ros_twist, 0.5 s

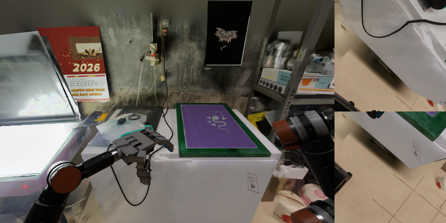R 612 -520 176, -13 39 -91, -10 91 40, 118, tips -101 -40 148, -148 -179 139, -119 -197 137, -91 -216 134. L 544 62 111, 6 -1 -100, 97 -22 6, 145, tips -105 36 147, -157 205 127, -127 223 126, -95 235 127. Base. Head 0 26. Camera 118 0 569, 90 0 -43, 0 -100 1

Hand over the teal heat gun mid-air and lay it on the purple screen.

right_twist: {linear: {x: 0.001, y: 0.000, z: 0.023}, angular: {x: 0.02, y: 0.04, z: 0.02}}
right_gripper: {position: 0.120}
right_thumb: {thumb_x: 0.000, thumb_y: 0.000, thumb_z: 0.000}
right_index: {index_x: 0.000, index_y: 0.000, index_z: 0.000}
right_middle: {middle_x: 0.000, middle_y: 0.000, middle_z: 0.000}
right_ring: {ring_x: 0.000, ring_y: 0.000, ring_z: 0.000}
left_twist: {linear: {x: 0.000, y: -0.018, z: 0.031}, angular: {x: -0.08, y: 0.00, z: 0.09}}
left_gripper: {position: 0.144}
left_thumb: {thumb_x: 0.000, thumb_y: 0.000, thumb_z: 0.000}
left_index: {index_x: 0.000, index_y: 0.000, index_z: 0.000}
left_middle: {middle_x: -0.001, middle_y: 0.002, middle_z: -0.001}
left_ring: {ring_x: 0.000, ring_y: 0.000, ring_z: 0.000}
cmd_vel: {linear: {x: 0.000, y: 0.000}, angular: {z: 0.000}}
head: {pan: 0.00, tilt: 0.00}
